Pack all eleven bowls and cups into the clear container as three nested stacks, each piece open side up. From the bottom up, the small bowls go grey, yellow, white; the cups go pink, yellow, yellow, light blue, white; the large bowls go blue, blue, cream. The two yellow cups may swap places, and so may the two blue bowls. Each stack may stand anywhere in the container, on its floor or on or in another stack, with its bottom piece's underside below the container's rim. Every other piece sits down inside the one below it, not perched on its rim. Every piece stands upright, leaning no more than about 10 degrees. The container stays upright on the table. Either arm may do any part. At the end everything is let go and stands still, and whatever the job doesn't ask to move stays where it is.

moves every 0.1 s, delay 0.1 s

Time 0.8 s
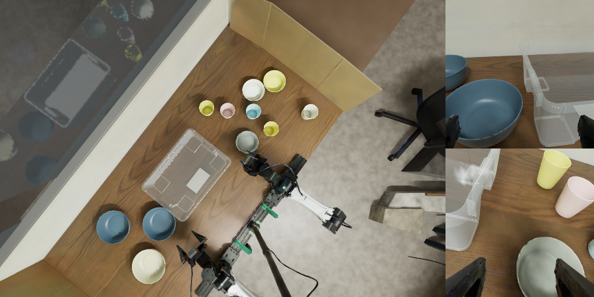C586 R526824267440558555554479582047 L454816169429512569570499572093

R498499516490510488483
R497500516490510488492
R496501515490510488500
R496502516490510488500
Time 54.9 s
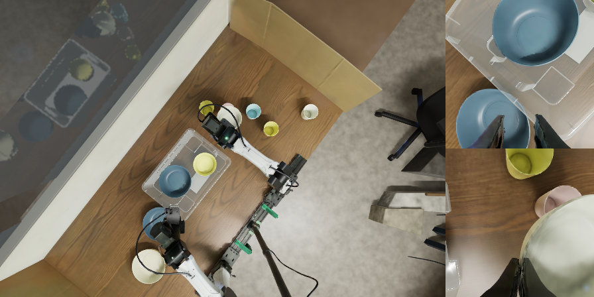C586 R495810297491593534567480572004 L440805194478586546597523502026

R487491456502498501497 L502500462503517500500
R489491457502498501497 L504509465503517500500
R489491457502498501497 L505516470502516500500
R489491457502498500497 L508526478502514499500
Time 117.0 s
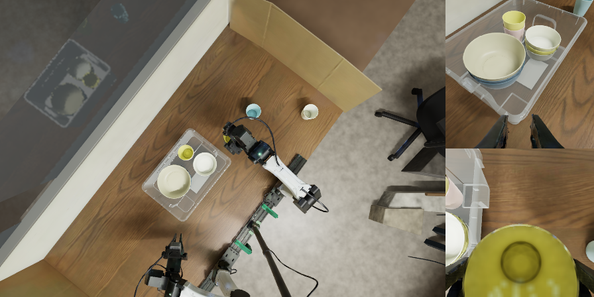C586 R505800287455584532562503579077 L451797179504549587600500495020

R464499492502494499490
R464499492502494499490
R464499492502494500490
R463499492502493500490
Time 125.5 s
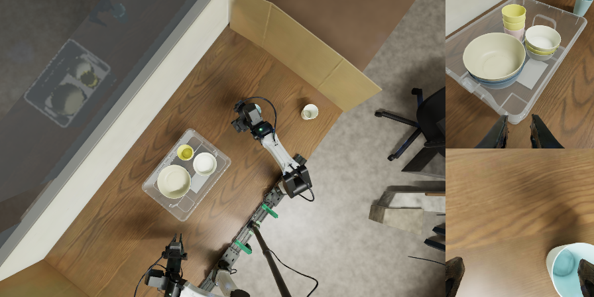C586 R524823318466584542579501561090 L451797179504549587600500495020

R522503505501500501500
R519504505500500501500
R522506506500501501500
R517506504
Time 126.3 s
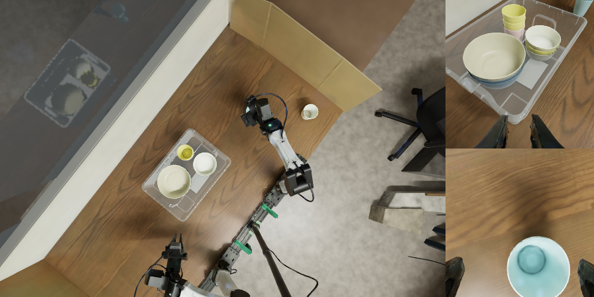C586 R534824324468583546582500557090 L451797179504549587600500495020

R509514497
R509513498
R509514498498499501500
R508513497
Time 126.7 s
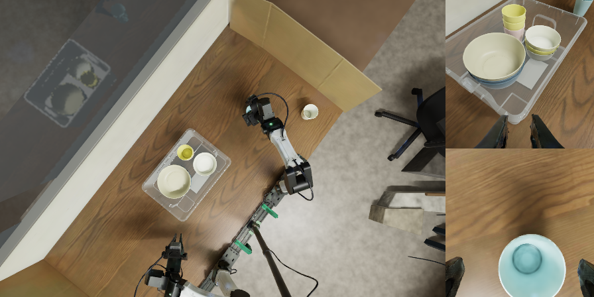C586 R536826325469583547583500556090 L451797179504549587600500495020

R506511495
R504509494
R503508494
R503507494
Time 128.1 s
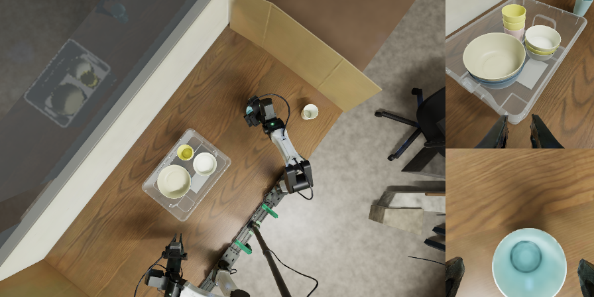C586 R538830325467582546582501557090 L451797179504549587600500495020

R504520499
R501518499
R500518499
R501517498
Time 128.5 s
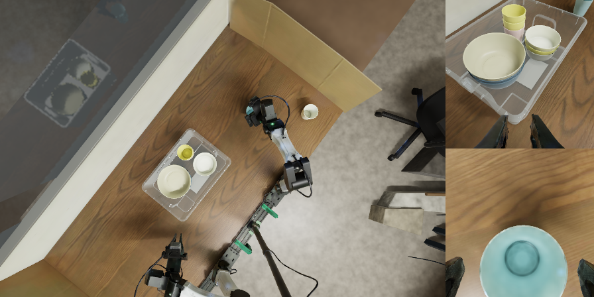C586 R539835325467583546582501557090 L451797179504549587600500495020

R501514499
R501512500
R501512500
R501510499
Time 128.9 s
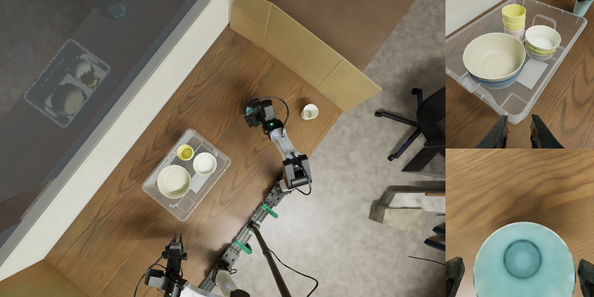C586 R539839325467583545582501557090 L451797179504549587600500495020

R500507500
R500504502
R499503504
R499501505
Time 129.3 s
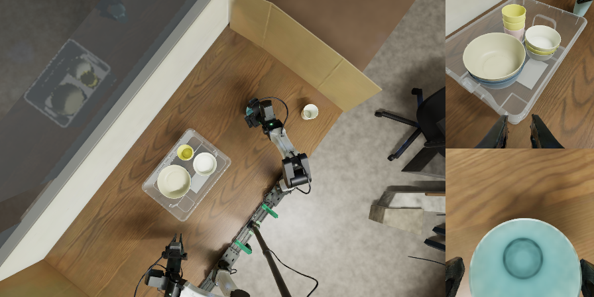C586 R539841325467584544582502557090 L451797179504549587600500495020

R499499506
R498497506
R498496506
R498496506
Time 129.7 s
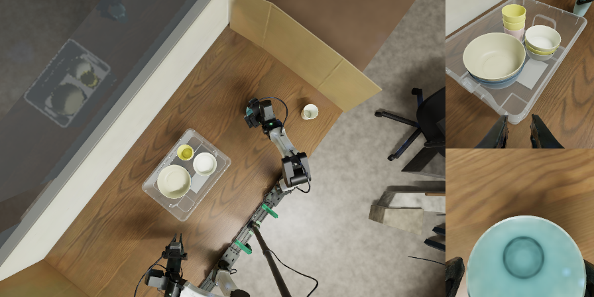C586 R539842324468584543582502557090 L451797179504549587600500495020

R498496506
R498496506
R499495506
R499496504
R500498502
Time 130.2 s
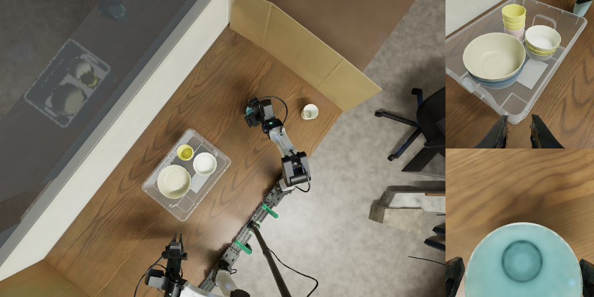C586 R538840326467583545582502557090 L451797179504549587600500495020

hold
hold
hold
R500500500500501500477
R500500500500501500477
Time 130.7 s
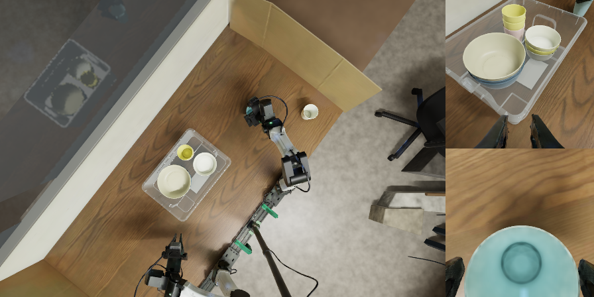C586 R538841326467583545582502557079 L451797179504549587600500495020

R500500500500501500489
R500500500500500500490
R500500500500500500490
R500500500500500500490
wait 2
R498487506
R496473512
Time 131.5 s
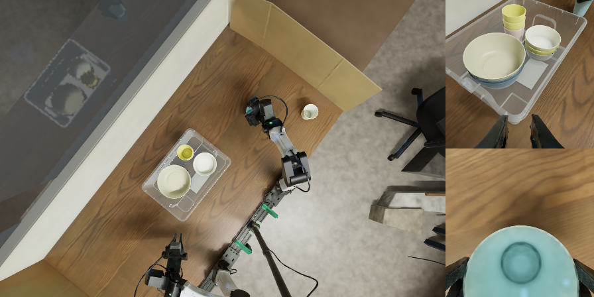C586 R538840326468584543582502557077 L451797179504549587600500495020

R489453510502499500490
R484441504503498501490
R474438491504495501490
R464432484506493502490
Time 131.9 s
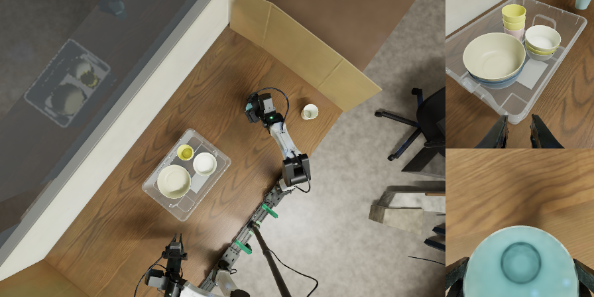C586 R536829327468587538581504558077 L451797179504549587600500495020

R459437480507492502490
R459447478507492502490
R464461475505493502490
R468469473504494501490
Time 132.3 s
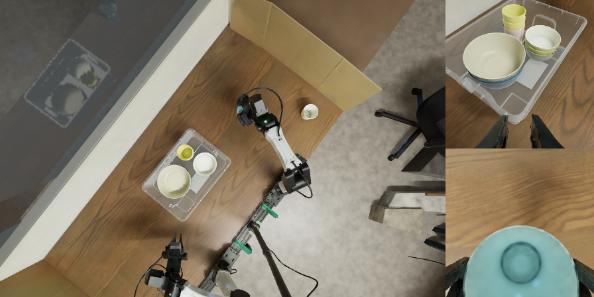C586 R522814319462585536573503568077 L451797179504549587600500495020

R469471474504494501490
R468471475505494502490
R467472476505494502490
R467473475504494502490
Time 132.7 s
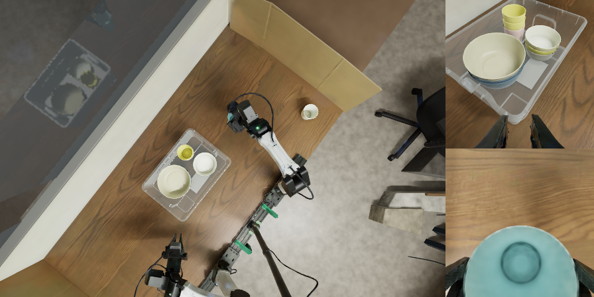C586 R511810311459585533567503575077 L451797179504549587600500495020

R467475476504494502490
R466477476504494502490
R467481476503494502490
R466484477502494501490
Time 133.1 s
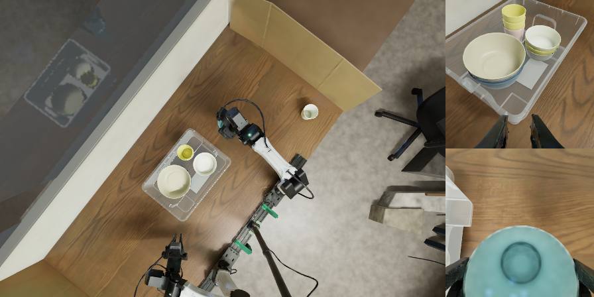C586 R497804301455584530558503581077 L451797179504549587600500495020

R466487478502494501490
R465491479501494500490
R466493478501494499490
R465492478501494500490
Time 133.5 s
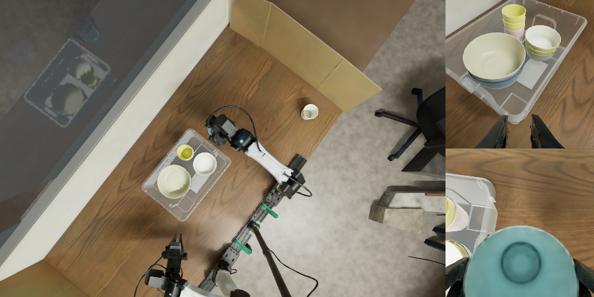C586 R487801295452584526551503586077 L451797179504549587600500495020

R465492478501494500490
R465492478501494500490
R467492479501495500490
R472493481501496500490
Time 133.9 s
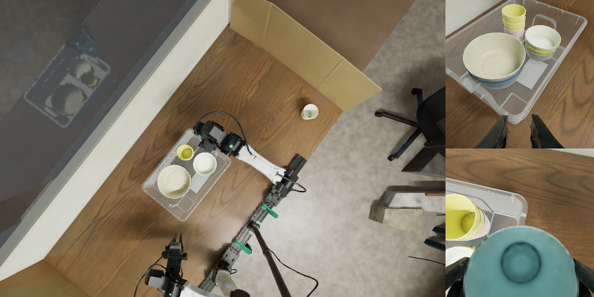C586 R475799288450584522543503590077 L451797179504549587600500495020

R477494485501497500490
R486496491
R488497492501499500490
R490498491501499499490
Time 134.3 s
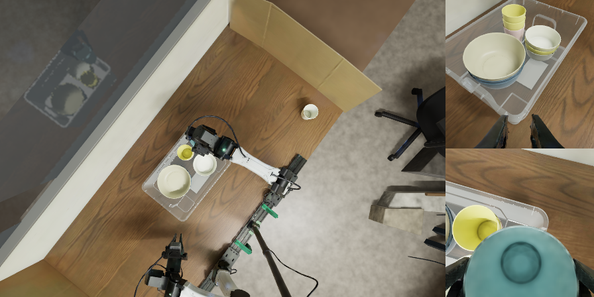C586 R470798284449584520539503592077 L451797179504549587600500495020

R488497490501498500490
R489498491
R491498492501499500490
R491498492
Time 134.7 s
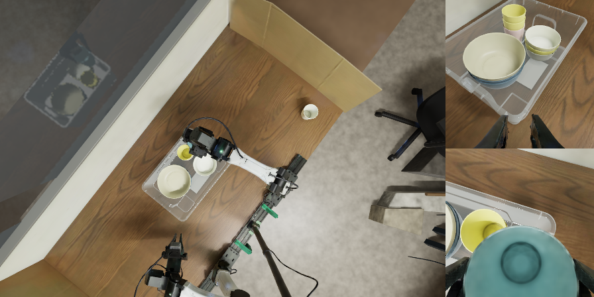C586 R466797282448583518537503593077 L451797179504549587600500495020

R491498492501499499490
R491498492
R494498494
R496499496
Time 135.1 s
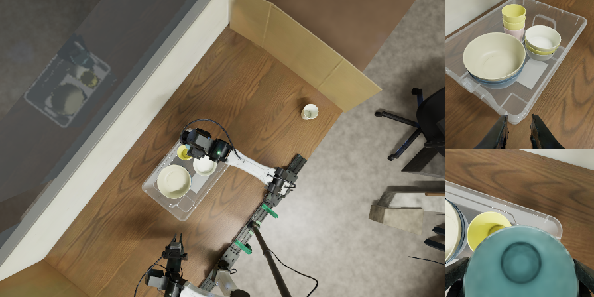C586 R464797280448584517535503593077 L451797179504549587600500495020

R498499498
R498499498
R498500498
R498499498
R498500498
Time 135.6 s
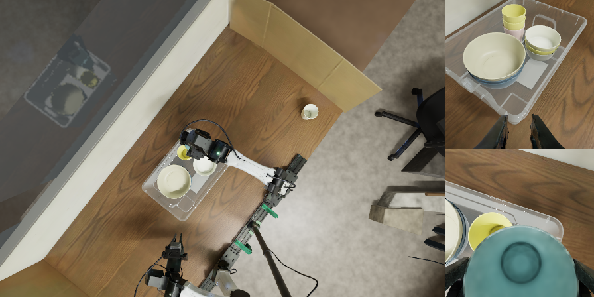C586 R464797279448584518536502593077 L451797179504549587600500495020

hold
hold
hold
hold
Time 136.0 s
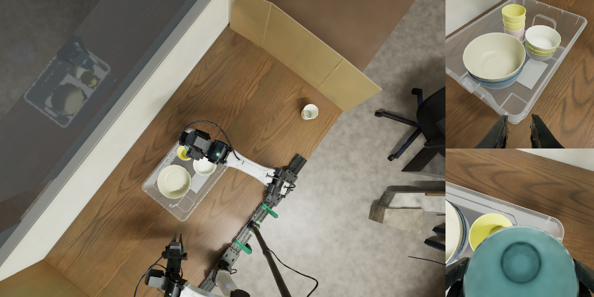C586 R464797279449584519536501593077 L451797179504549587600500495020

R492499493
R484500487
R479501481
R478502480
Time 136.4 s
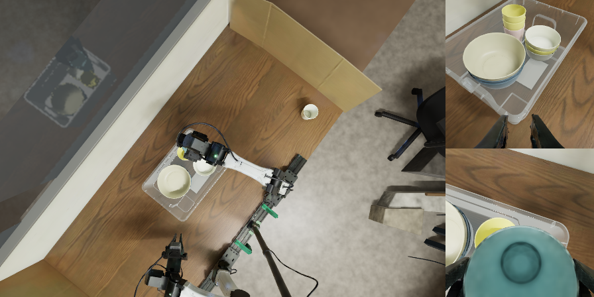C586 R459796275448584518535501594077 L451797179504549587600500495020

R483508485
R486513489
R493523495
R499534499
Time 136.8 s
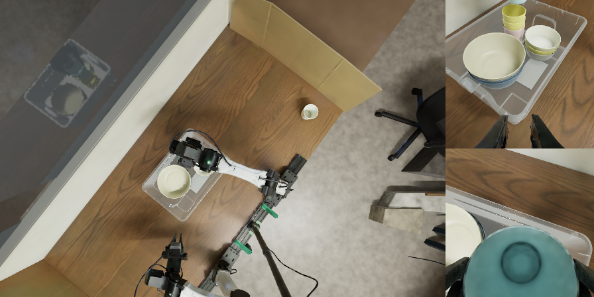C586 R452798271446582519535502594077 L451797179504549587600500495020

R506544499499501497490
R508541499
R509535499
R509530498
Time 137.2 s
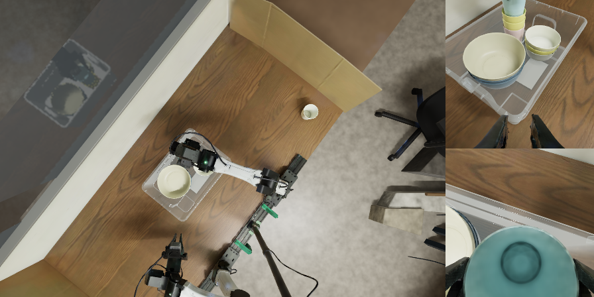C586 R452815271448583518536502593077 L451797179504549587600500495020

R508522499
R507516499
R505508500
R504504500
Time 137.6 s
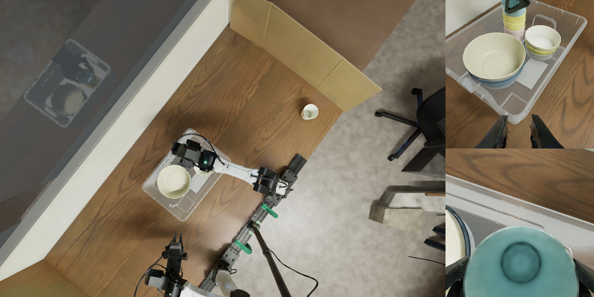C586 R452820271448583519536501593077 L451797179504549587600500495020

R504503500
R503503501
R503503500500500499514
R502503501500500499514
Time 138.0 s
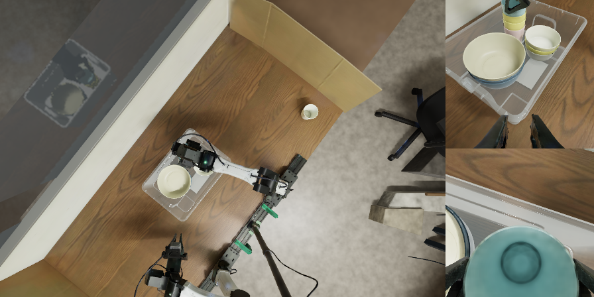C586 R452820271448583519536501593080 L451797179504549587600500495020

R502503500500500499509
R502503500
R502503501
R502503500
R495489503
R487475506
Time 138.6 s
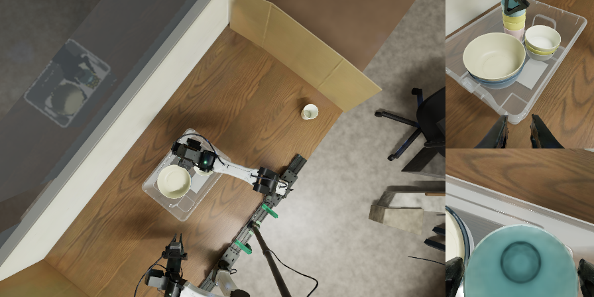C586 R452820271450584518536501593090 L451797179504549587600500495020

R498457511501502502500
R515448514502505504500
R532460513501507503500
R541462517502509505500
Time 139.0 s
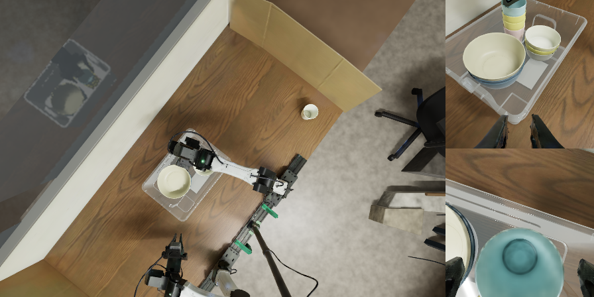C586 R455810273452586519539501592090 L451797179504549587600500495020

R548468517503510506500
R540480512502508504500
R539491512501507502500
R541497513501508502500
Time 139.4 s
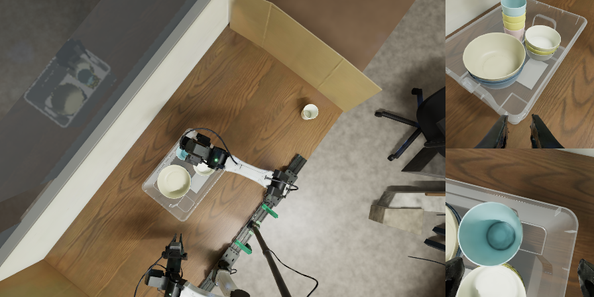C586 R465805276451584524545501589090 L451797179504549587600500495020

R548498515501509502500
R540493512501508502500
R539493512502507503500
R541497513502507502500
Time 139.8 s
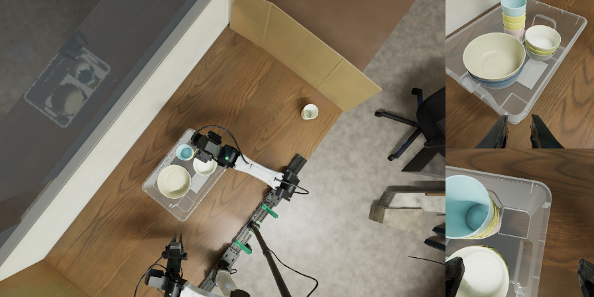C586 R477806280452583528552501586090 L451797179504549587600500495020

R548501514501508501500
R539499512501507502500
R538498511502506502500
R540500511502506502500
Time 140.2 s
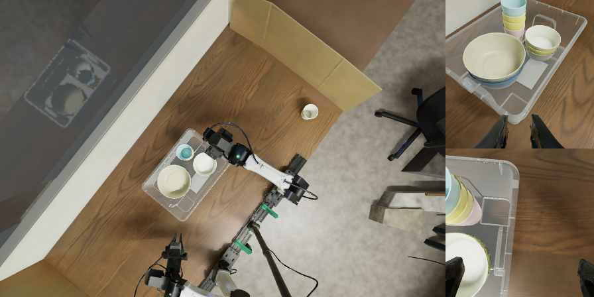C586 R491807285456583533560500580090 L451797179504549587600500495020

R546502513502506502500
R535500509502504502500
R535501507501504502500
R537503508501504502500
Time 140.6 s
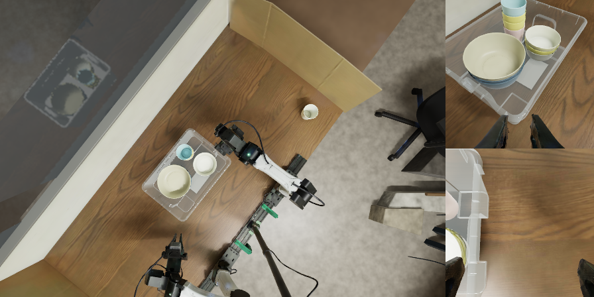C586 R503808290459583538567500574090 L451797179504549587600500495020

R544505510501505502500
R531502506501503502500
R530502504501502502500
R534504505501503502500
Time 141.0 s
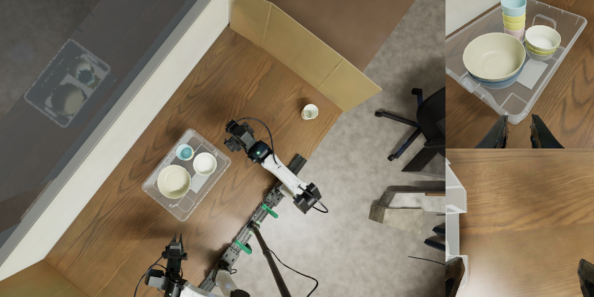C586 R513809293461582541572500569090 L451797179504549587600500495020

R543505508501504502500
R530502505
R529503504501501502500
R532505504501502502500
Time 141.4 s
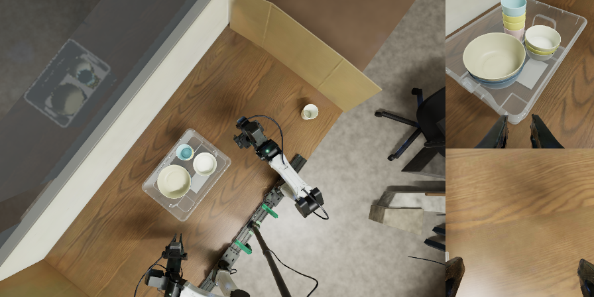C586 R525811297464582545577500564090 L451797179504549587600500495020

R540507507501504502500
R528504503
R527504503501501502500
R531505504501502502500
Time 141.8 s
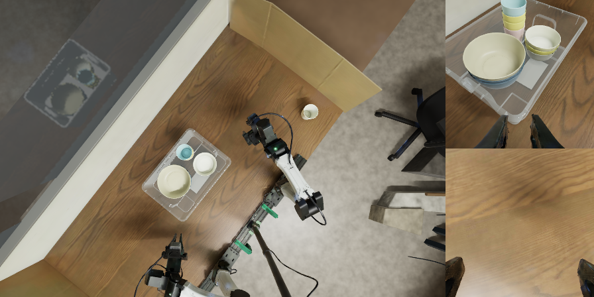C586 R538813301468582548583500556090 L451797179504549587600500495020

R539506507502504502500
R527504503
R526504502502500502500
R530505504502501502500
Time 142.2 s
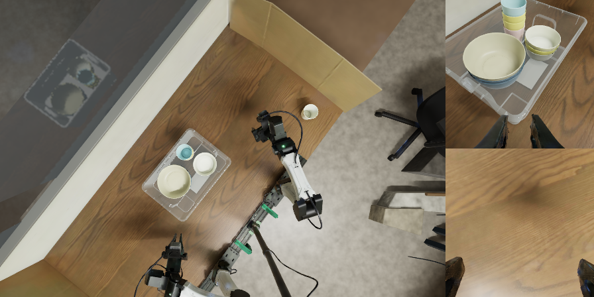C586 R547814305470581550586500551090 L451797179504549587600500495020

R538506507502503502500
R525505503
R524507503501500502500
R528509504500501502500
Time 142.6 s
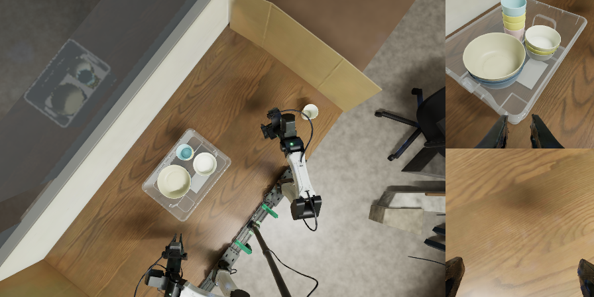C586 R558814308473580554589500545090 L451797179504549587600500495020

R536512507500504502500
R524511503
R524510503500501502500
R528511505500501502500
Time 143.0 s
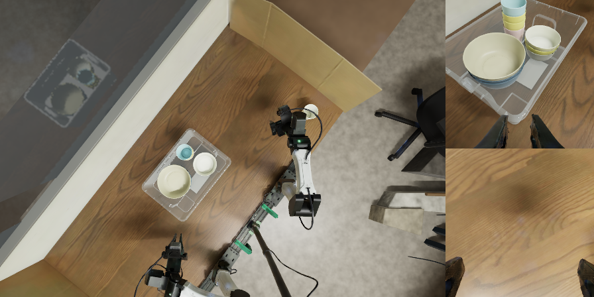C586 R570816312477580556593500538090 L451797179504549587600500495020

R536512508500503502500
R524508506
R523504508502501502500
R528500512504502502500
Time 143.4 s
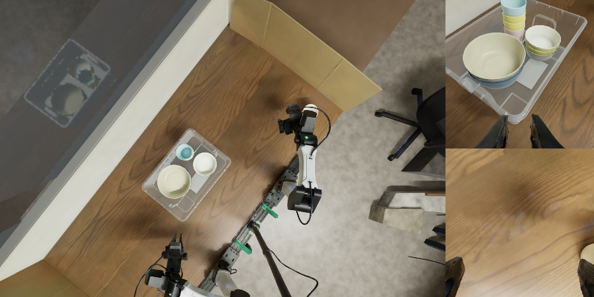C586 R580820314480581555595501532090 L451797179504549587600500495020

R537500515504504501500
R526497512504502501500
R525497512504502501500
R529498514505502501500
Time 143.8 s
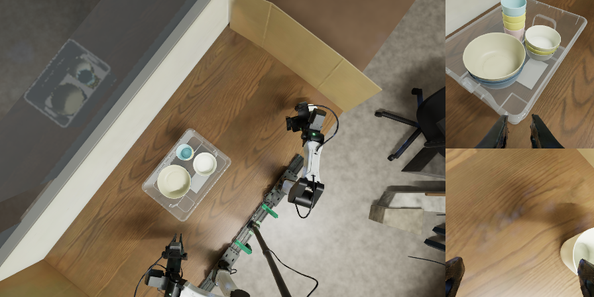C586 R591823317484581556597502524090 L451797179504549587600500495020

R535499516505504501500
R527499512504502501500
R520500510504501501500
R516501509504500501500
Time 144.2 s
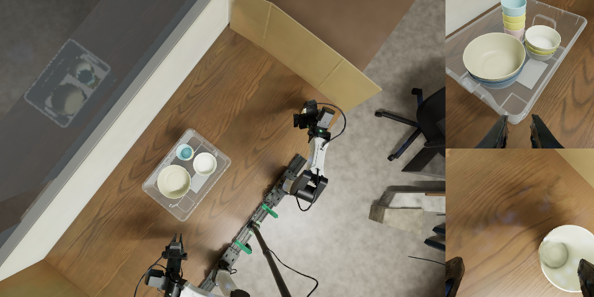C586 R601825321488580558598502518090 L451797179504549587600500495020

R515502508504500501500
R513502507503499501500
R511500506503499501500
R509498506504499501500
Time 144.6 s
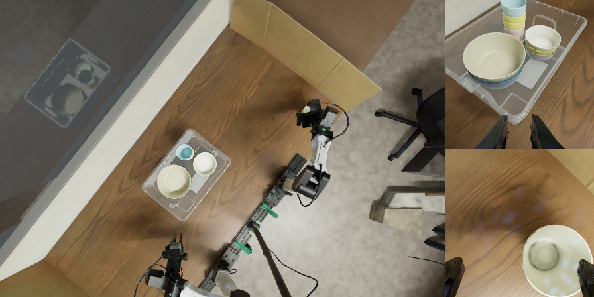C586 R606828322489581558599502515090 L451797179504549587600500495020

R509497506504499501500
R508497506504499501500
R508498506504499500500
R507497505504499500500
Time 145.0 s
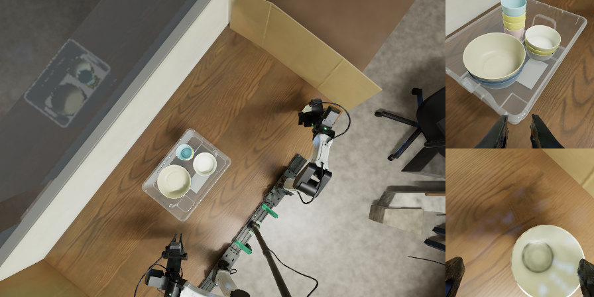C586 R608830323490580559599502514090 L451797179504549587600500495020

R505496504503499501500
R504496503503498501500
R503494503503498501500
R502494503503498500500
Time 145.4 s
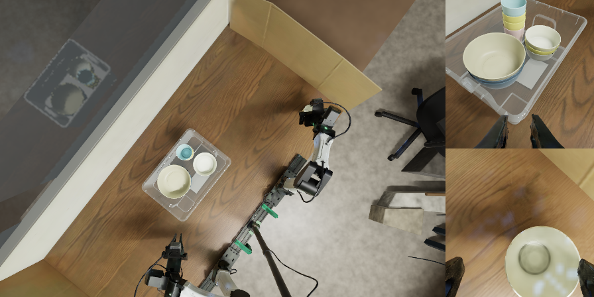C586 R609830323490580559599502513090 L451797179504549587600500495020

R501494503503498500500
R501494502503498500500
R501495502503498501500
R501495502503499500500
R500496502
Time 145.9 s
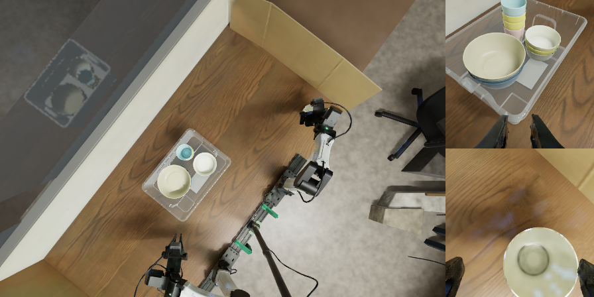C586 R610829324489579561599502515090 L451797179504549587600500495020

R499498500
hold
hold
R505502501
R511506502
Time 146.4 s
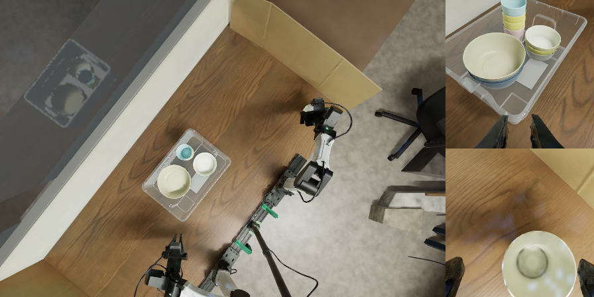C586 R610829324489578562599502515090 L451797179504549587600500495020

R511514502
R509522502
R503520500
R500523496497499502500
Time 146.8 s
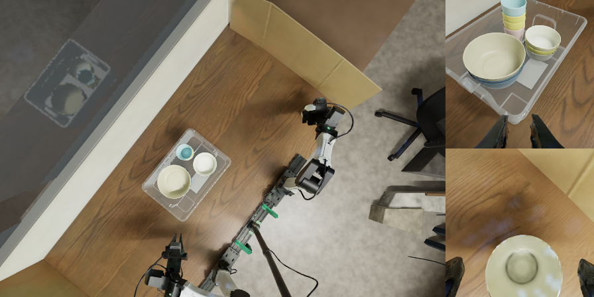C586 R613831326490576564599500515090 L451797179504549587600500495020

R498525494496499502500
R497528492496500502500
R496527490495500503500
R496526490495500503500
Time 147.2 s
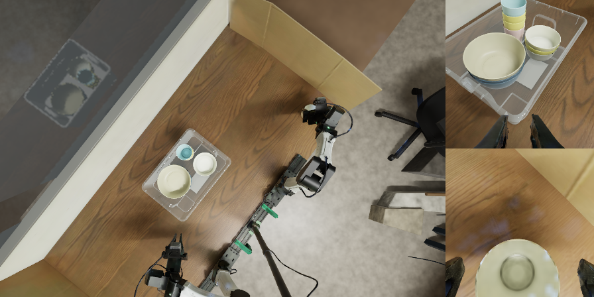C586 R614833327490576565599499516090 L451797179504549587600500495020

R496525491495500503500
R496527491495500503500
R496525490495501503500
R496521491495501503500
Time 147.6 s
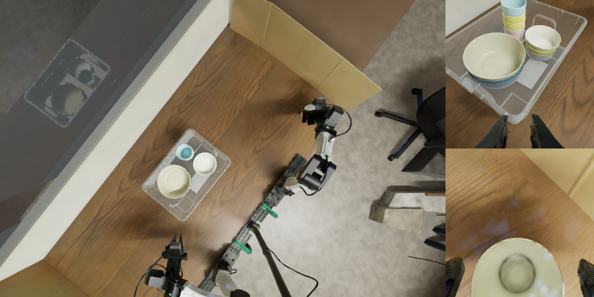C586 R614836328490576565599499516090 L451797179504549587600500495020

R497518492495501503500
R498517494495501503500
R498517495495501502500
R498514495496501502500
